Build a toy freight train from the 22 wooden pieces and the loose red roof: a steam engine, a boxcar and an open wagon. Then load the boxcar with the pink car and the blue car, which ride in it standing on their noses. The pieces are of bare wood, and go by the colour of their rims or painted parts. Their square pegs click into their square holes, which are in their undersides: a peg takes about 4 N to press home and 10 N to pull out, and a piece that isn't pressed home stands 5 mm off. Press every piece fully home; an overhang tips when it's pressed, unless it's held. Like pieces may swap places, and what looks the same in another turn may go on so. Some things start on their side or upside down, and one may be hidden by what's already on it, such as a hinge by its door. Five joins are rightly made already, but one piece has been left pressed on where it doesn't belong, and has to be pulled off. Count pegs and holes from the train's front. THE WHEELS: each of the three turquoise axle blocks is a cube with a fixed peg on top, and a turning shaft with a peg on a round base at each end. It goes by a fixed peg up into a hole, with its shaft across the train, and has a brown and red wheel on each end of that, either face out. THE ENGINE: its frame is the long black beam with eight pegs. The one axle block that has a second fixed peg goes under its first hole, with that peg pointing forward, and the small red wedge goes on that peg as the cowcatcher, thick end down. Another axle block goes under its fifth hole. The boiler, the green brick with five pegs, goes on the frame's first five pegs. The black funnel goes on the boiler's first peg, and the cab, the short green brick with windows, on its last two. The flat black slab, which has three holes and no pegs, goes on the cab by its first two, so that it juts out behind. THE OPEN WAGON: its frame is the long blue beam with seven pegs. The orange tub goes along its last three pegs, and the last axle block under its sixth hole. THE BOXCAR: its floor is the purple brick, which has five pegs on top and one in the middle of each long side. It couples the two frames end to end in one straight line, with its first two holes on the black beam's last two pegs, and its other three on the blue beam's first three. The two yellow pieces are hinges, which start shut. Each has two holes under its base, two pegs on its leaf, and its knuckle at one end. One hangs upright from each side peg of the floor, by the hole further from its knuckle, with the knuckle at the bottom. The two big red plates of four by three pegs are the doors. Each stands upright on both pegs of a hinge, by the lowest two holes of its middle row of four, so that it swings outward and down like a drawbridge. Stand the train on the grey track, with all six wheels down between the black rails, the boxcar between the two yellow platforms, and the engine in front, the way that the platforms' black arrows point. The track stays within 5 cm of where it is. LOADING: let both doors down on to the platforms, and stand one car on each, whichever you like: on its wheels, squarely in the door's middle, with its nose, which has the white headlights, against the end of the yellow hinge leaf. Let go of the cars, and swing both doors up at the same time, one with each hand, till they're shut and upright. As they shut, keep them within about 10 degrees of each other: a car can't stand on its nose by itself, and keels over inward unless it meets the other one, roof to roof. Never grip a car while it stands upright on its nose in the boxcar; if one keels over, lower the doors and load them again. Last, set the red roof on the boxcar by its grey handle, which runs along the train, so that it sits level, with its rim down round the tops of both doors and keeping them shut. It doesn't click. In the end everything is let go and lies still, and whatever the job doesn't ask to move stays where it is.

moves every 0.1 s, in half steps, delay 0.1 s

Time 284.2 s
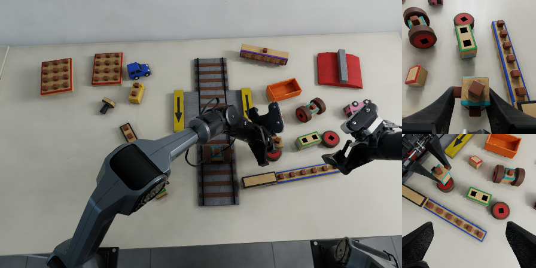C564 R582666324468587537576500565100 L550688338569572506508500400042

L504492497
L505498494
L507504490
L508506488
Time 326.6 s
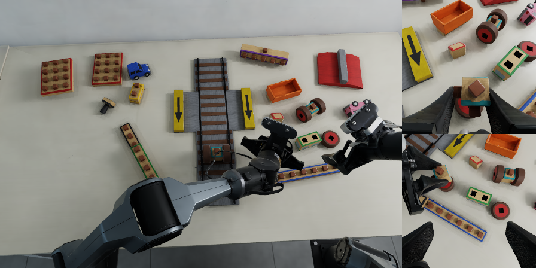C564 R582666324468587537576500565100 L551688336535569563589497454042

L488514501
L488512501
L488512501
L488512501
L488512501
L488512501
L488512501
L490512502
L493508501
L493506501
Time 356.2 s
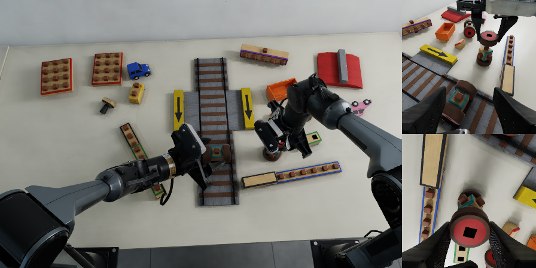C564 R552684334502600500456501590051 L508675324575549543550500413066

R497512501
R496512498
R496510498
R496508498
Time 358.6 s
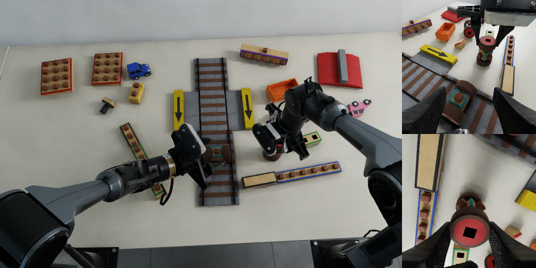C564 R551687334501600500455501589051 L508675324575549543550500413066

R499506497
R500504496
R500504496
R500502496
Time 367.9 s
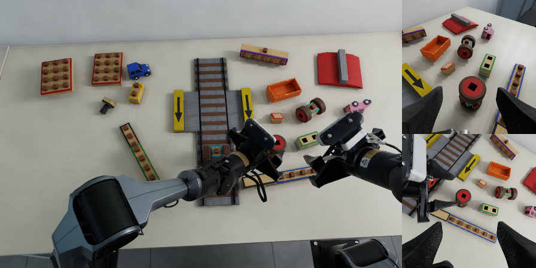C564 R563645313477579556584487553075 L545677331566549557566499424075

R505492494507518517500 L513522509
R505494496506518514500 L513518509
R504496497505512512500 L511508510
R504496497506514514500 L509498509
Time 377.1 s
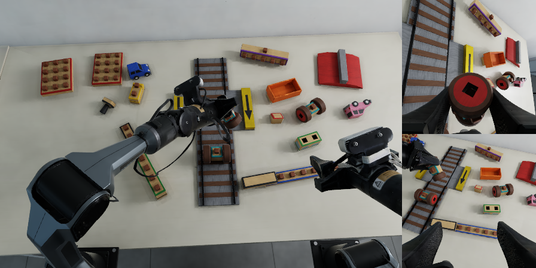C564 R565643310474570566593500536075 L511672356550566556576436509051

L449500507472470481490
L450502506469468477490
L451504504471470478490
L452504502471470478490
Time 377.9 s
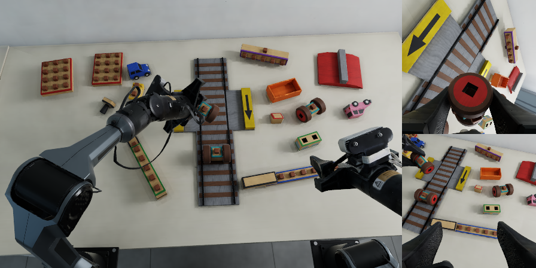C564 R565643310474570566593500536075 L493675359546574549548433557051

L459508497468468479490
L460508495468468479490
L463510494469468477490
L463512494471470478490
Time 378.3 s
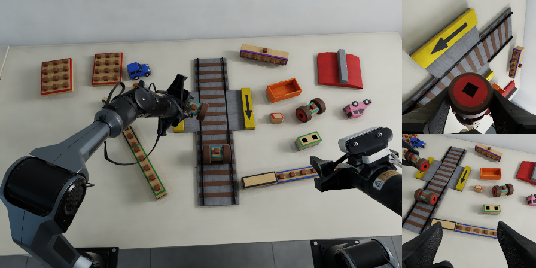C564 R565643310474570566593500536075 L486677359545578544529441575051

L463512492471470478490
L464514491468468479490
L466518492466468478490
L467522490466468478490
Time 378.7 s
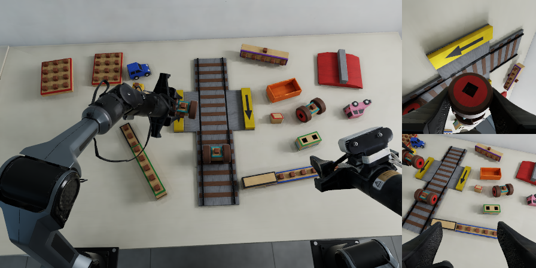C564 R565643310474570566593500536075 L479678358546579539508452587051

L479538493475476483490
L489548494483486489490
L497550494490492493490
L499544497495496497490
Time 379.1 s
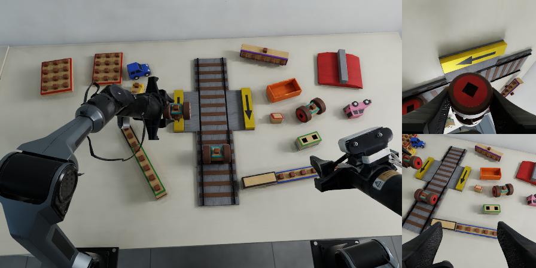C564 R565643310474570566593500536075 L477684357548580535498461592051

L497530501
L498524504
L498522504
L499524502
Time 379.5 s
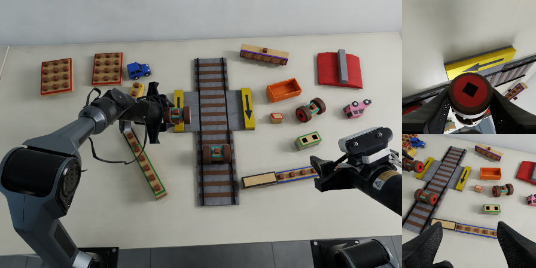C564 R565643310474570566593500536075 L477688357548580535498461592051

L499526502
L499526502
L499524502
L499518502
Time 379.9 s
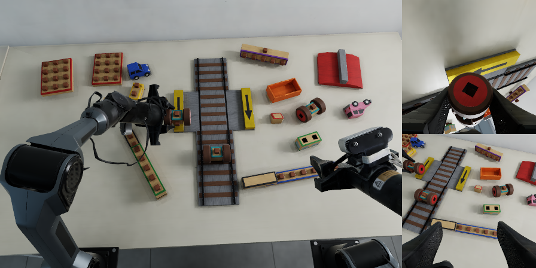C564 R565643310474570566593500536075 L477691357548580535498461592051

L499512502
L500508500
L500508500
L500508500
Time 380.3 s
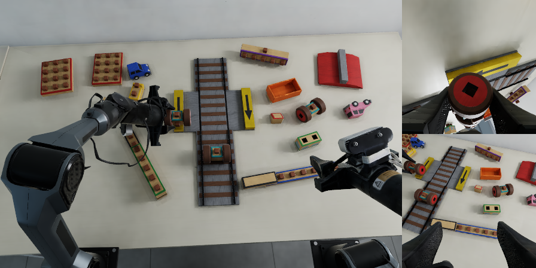C564 R565643310474570566593500536075 L476691357548580535497461592051

L500508500
L500508500
L500508500
L500508500
L500508500
L500508500
L500506500
L501504498
hold
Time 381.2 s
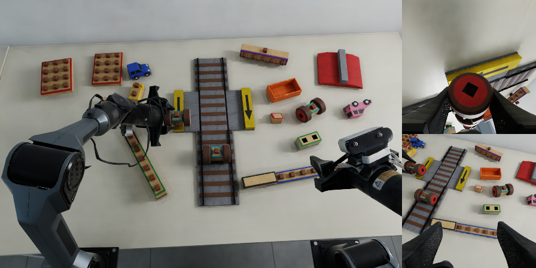C564 R565643310474570566593500536075 L476692357548580536497461592051

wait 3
L503508499
L505512498499502502490
L505512498
L505512498
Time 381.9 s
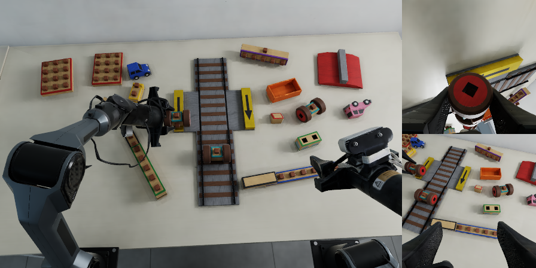C564 R565643310474570566593500536075 L476694357547581535497461592051

L505514498
L505510498
L505512498
L505514498
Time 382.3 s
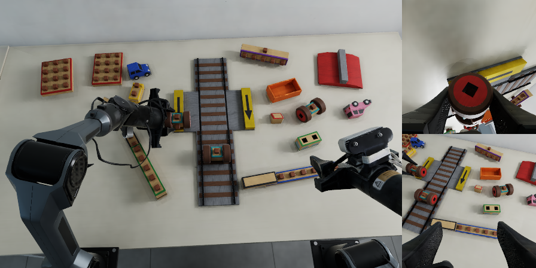C564 R565643310474570566593500536075 L476695357547581535497461592051

L504512497
L504508497
L504504497
L505502498
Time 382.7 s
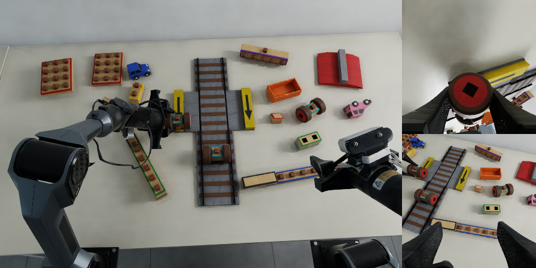C564 R565643310474570566593500536075 L476696357547581535497461592051

L504502497
L504502497
L504502497
L504502497
L504502497
L504502497
L504502497
L504502497
hold
L504502497
R505516525491502495512 L502502496499502502525
R507532551483504489512 L501502498499502502525
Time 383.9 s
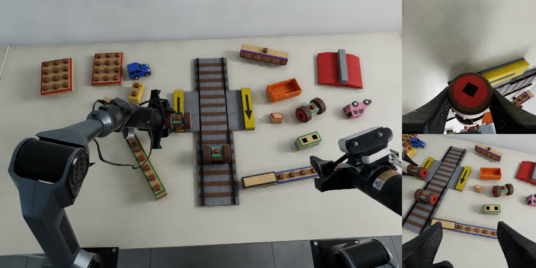C564 R565643310475571566593500536081 L477696357547581536497461592055

R511544571476504485506 L501502498499500502520
R507528556485502490500
R511532553485502490500
R514542557482502491500 L495500502
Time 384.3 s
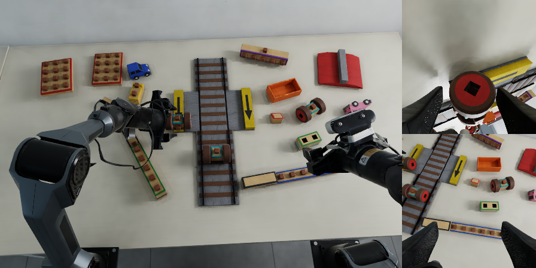C564 R566651320481581556594499534087 L477697357547581535498461592075

R518552566479502489500 L495500502
R514536548486500493500 L497500501
R516540544486500493500 L496500503
R519550546483500494500 L496498503
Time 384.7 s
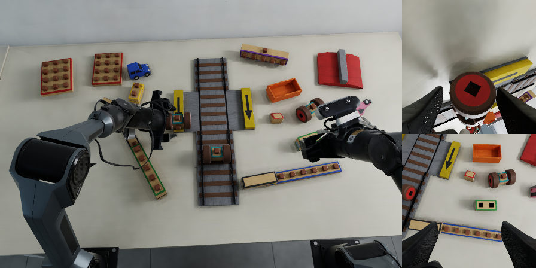C564 R568659326486587547594497534087 L477697357547581535498461592075

R523560555480502494500
R517544540487502495500
R517546536486500497500 L495490497
R521556538484500496500 L492480494
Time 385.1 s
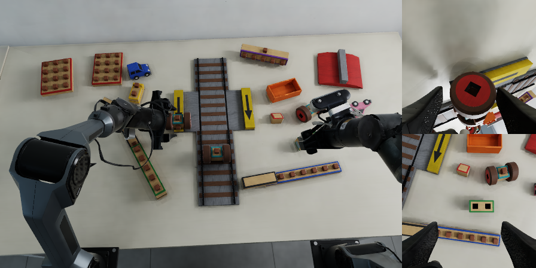C564 R571669333489593536594498534087 L477697357547581535498462592075

R526568541479500496500 L488472492
R518550530486502497500 L490474493
R517544524489502499500 L490466488
R514542521491502500500 L489462483
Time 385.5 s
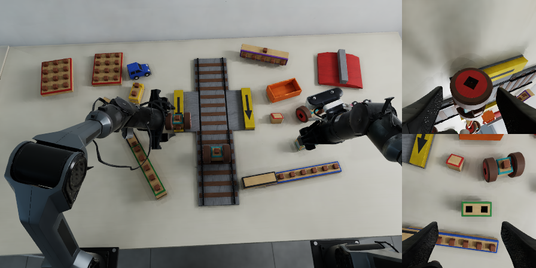C564 R574678337491595529594499533087 L476694356546581536498460592075

R516544522491500500500 L487458482
R513538518491500500500 L489462483
R510530516 L489470486
R507524513 L492480489
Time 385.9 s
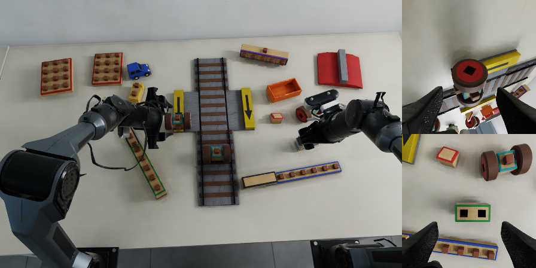C564 R576684339492597524594500534087 L475688354546581536499460592075

R503520511 L495488493
R503520508 L496492495
R503522504 L496494495
R502526501 L496494495
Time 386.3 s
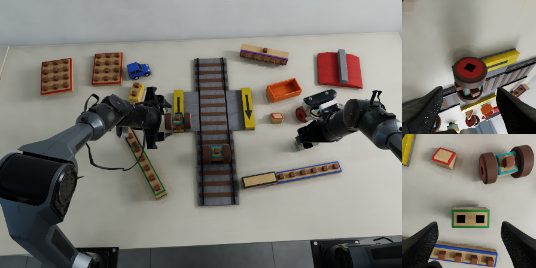C564 R576687341492597525594499534087 L475687353546581536499460592075

R501526498 L496494495
R502520496 L496492495
R502514496 L496492495
R502510496 L497494496
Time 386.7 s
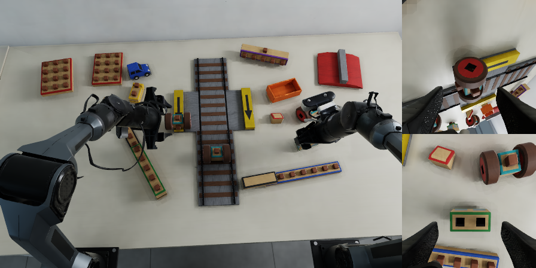C564 R576689341492597525594499534087 L474687353546581536498461592075

R502510496 L497496496
R502510496 L498496499
R502508496 L498496499
R502506496 L498496499
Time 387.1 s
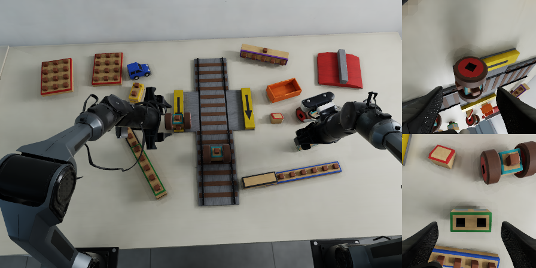C564 R576689341492597524594500534087 L474687353546581535498461592075

R502506496 L498496499
R501504498 L498496499
R503504499 L498496499
hold
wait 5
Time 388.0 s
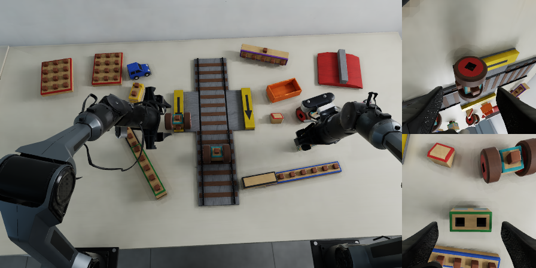C564 R576690341491597524594500533087 L474687353546581535498461592075

hold
R501516503
R500530504
R501536507
R500526504
R500520504
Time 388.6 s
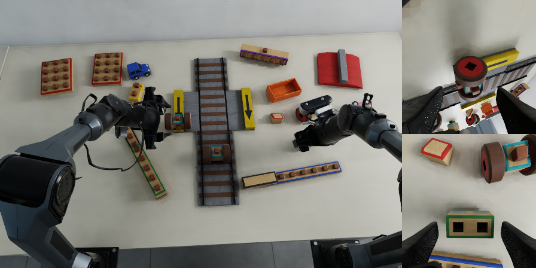C564 R576695341491597523594500533087 L474687353546581535498461592075

R498518504
R499518502
R497518501
R497518501
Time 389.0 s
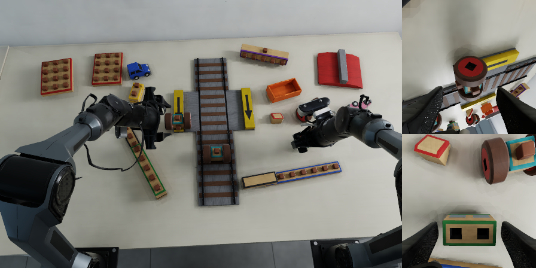C564 R576698342491597523594500533087 L474687353546581535498461592075

R496518503
R496516503
R496508500
R496504500
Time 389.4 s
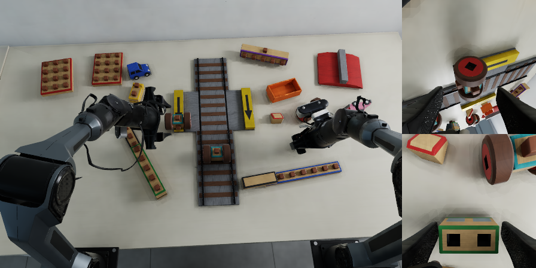C564 R576700342491597523594500533087 L474687353546581535498461592075

R496500498
R496500498
R496500498
R496500498
R496500498
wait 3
R499500502501500498460
R499500502503500499460
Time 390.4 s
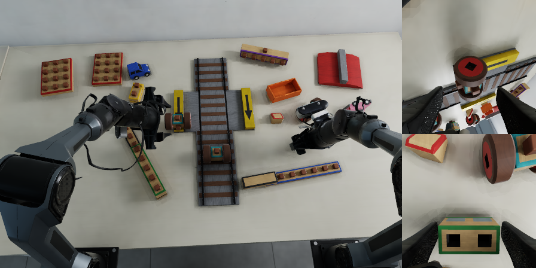C564 R576701342491597524594500533068 L474687353546581535498461592075

R500500500500500500460
R500498500500500500460
R500500500500500500460
R500500500500500500460
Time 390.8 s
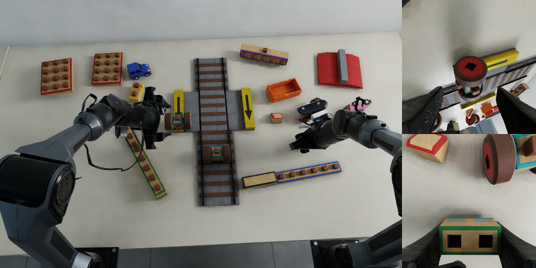C564 R576701342492597524594500533063 L474687353546581535498461592075

hold
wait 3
R492470498499500502490 L489496508507502508480
R483442498499502506490 L477492513515506515480
R479422498498502508490 L472488519519508519490
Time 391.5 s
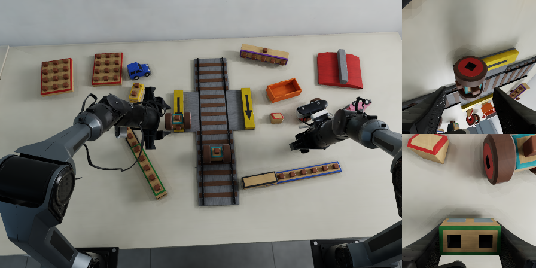C564 R575698342491597524594501534063 L473686353545582536501459591056

R454428499498502517490 L467488524524508524500
R432446496497500528490 L466486527526510527500
R423460496497500532490 L467486526525510526500
R418460498499498533490 L469484525525510526500
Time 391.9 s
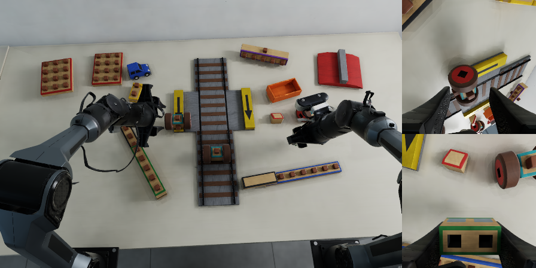C564 R565690341478595521594515532063 L468684356536582544512449585055

R415454499500496536490 L471482526525512526500
R417454500500496534490 L473482526526512524500
R417448500500496534490 L475478527526512524500
R415444499502494535490 L475476530527512525500
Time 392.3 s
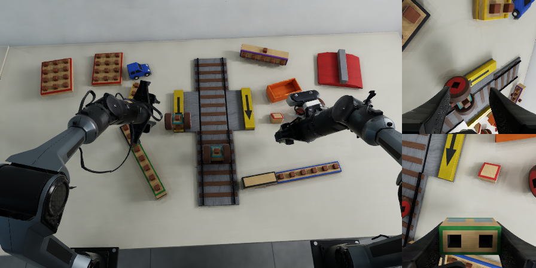C564 R553684341461590520589532532063 L463682359529581551524442578055

R420444502503494533490 L476474528526512524500
R421440500502494535490 L478472529527512525500
R420434499504494536490 L479470527527512525500
R424434499505492534490 L482470527528512524500
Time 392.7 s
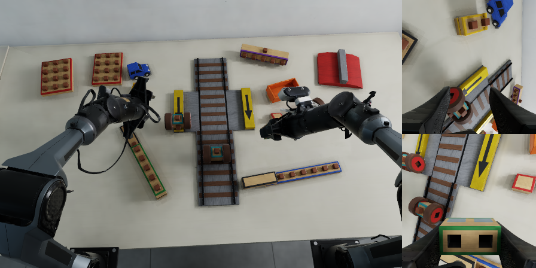C564 R541678341445581520582547533063 L459678362522578559536437569055

R424430499507492535490 L486466527528514524500
R426424500508492538490 L488464528528514524500
R430424500507492535490 L491464527527514523500
R431420498508492536490 L493460526528516524500
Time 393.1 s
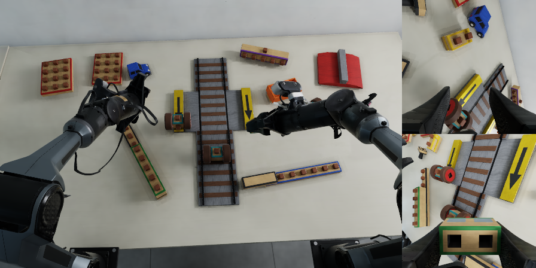C564 R530669341431569521571560536063 L456674366517572567547434559055

R431414498509490539490 L495458527528516524500
R437416497508490536490 L496460525528516524500
R439412496510492537490 L501456525528518524500
R440408494510492537490 L501452525532518525500
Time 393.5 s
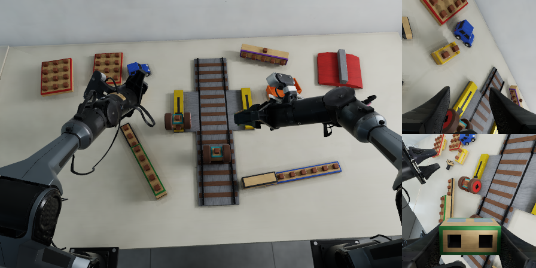C564 R521659341419555521559571539063 L454669369515566574559434547055

R451418495510492532490 L504456522527516521500
R458422494510492528490 L507452522531518523500
R463426494510492528490 L509446522534520526500
R472440492510494521490 L513440523536524530500
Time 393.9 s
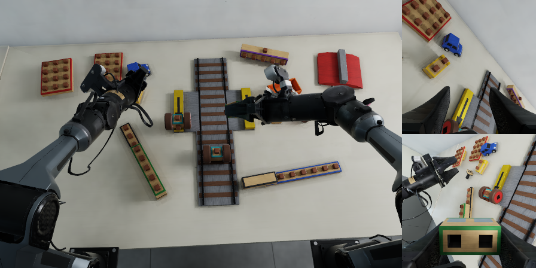C564 R515651342412543522548577542063 L454663371514557581571437532055

R481456493509494514490 L518436523538526531500
R488468492507494508490 L522434518538528531500
R493474492506494505490 L527436514539528529500
R493474492504494505490 L533438510538528526500
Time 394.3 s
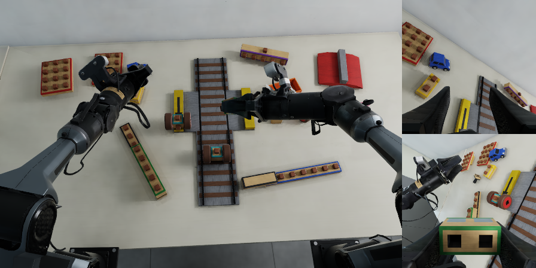C564 R514649342411541522546578543063 L455656373517546587583446513055

R493474492504494505490 L537438508538528526500
R493474492504494505490 L541438503537530528500
R493476492504494505490 L545440501537532528500
R493476492504494505490 L549442496535534527500
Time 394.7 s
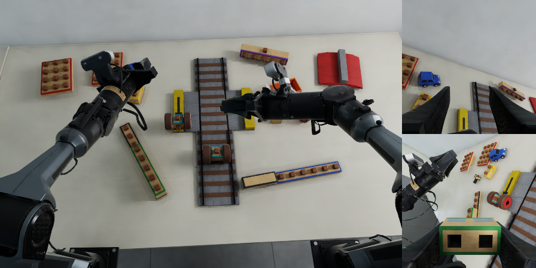C564 R514649342411541522546578543063 L459648374524534591590458492055

R493476492504494505490 L554446492536534526500
R493476492504494505490 L557450486535534525500
R493476492504494505490 L558452483535534523500
R495480493503496504490 L562456476533536524500
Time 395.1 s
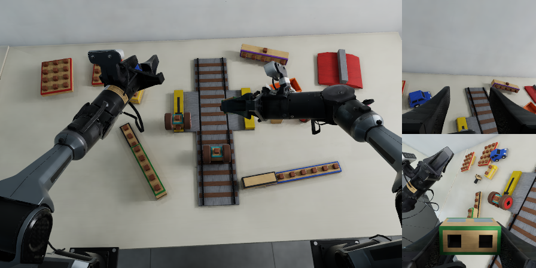C564 R514648341411540521545578544063 L466642373535524591592474471055

R496486495 L564460472533538524500
R497494496 L565466466533540524500
L567470462531540523500
L567474458530540520500
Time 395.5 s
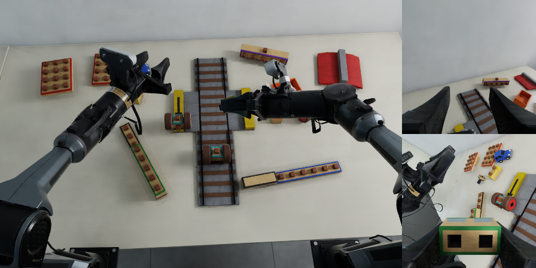C564 R513646341410539521544577545063 L475637368551516584586495449055

L567476453530540520500
L568482447528542519500
L568488443526544520500
L566494437524544519500
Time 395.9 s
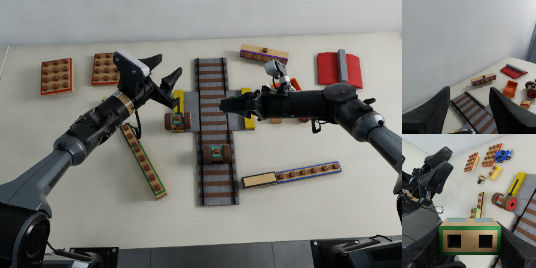C564 R513646341410539521544578545063 L484636361566513574573512432055

L565498435524546519500
L561502430523546516500
L561506426521548515500
L556512421519548516500
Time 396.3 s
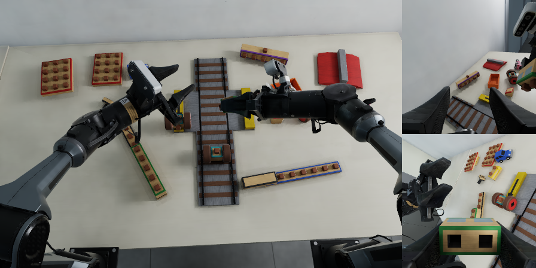C564 R513646341410539521544578545063 L492638351580514558553527420055

L549516422517546515500
L537512441511534510500
L532510447508530506500
L529510452506528505500
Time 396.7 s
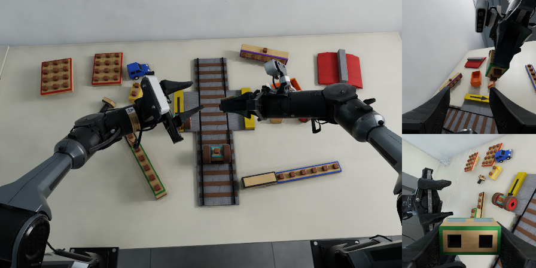C564 R513646341410539521544578545063 L496641343587518545537535414055

L527510453507528504500
L525510456505524503500
L521508468504518502500
L523506482500512500500
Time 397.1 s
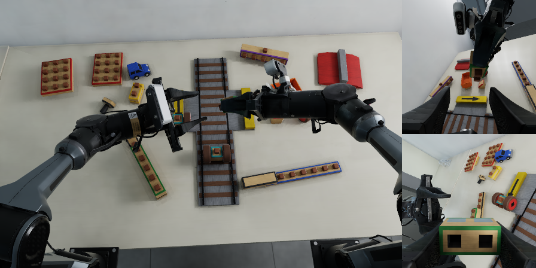C564 R513646341410539521544578545063 L499643337591520536526539412055

L525504490499508497500
L527504496499506497500
L526502502500506496500
L525498508
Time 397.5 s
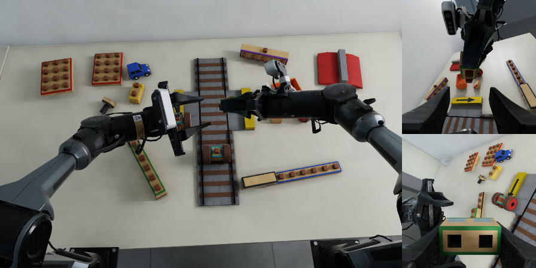C564 R513646341410539521544578545063 L502644336592521533523539411055

L524496510
L519494507
L512496506
L508496506
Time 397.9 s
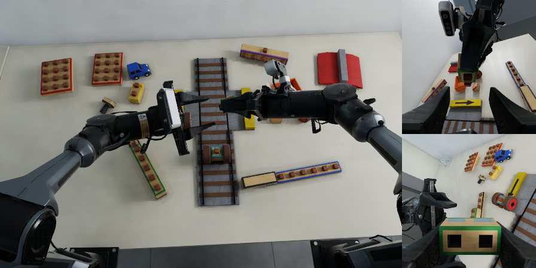C564 R513646341410539521544578545063 L504644336593520532522539411055

L508496506
L508494506
L508494506
L508496506
L509496505
L509496505
L509496505
L507496504
L506496505
L506496505
L505496503
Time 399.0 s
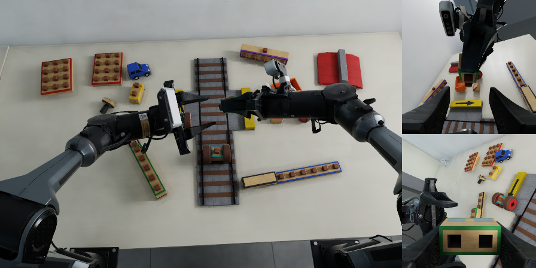C564 R513646341410539521544578545063 L504644337593520532523538411055

L505496503
L505496503
L505496503
L505496503
L505496503
L505496503
L504496500
L503496499
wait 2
